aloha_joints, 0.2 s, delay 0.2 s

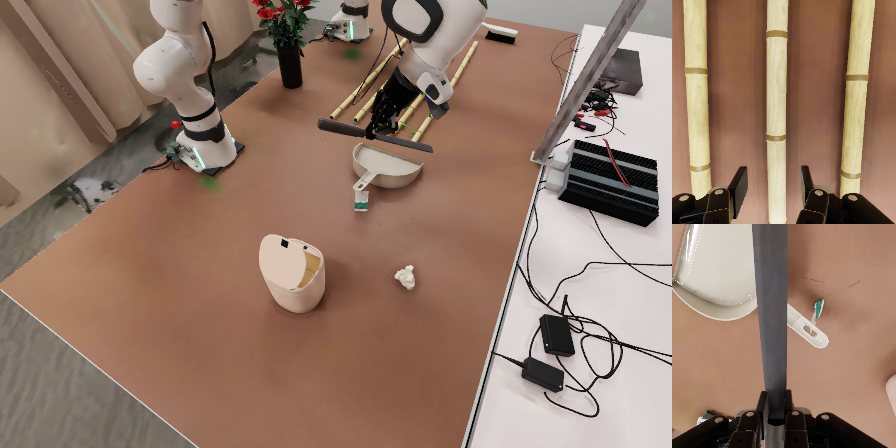R joints 8 25 2 -87 -6 84 -24, 541 -448 244, -42 -17 -89, 57 -82 -11, 17. L joints -24 8 -3 -145 3 152 61, 417 330 66, 0 0 -100, -100 -3 0, 48. Camera 817 -1084 770, -32 52 -79, 87 49 -3
[-0.411, 0.135, -0.047, -2.526, 0.045, 2.651, 1.066, 0.54, 0.148, 0.443, 0.043, -1.511, -0.103, 1.467, -0.427, 0.19]

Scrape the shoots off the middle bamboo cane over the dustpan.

[-0.406, 0.139, -0.048, -2.525, 0.046, 2.653, 1.069, 0.54, 0.148, 0.443, 0.043, -1.511, -0.103, 1.466, -0.427, 0.00]
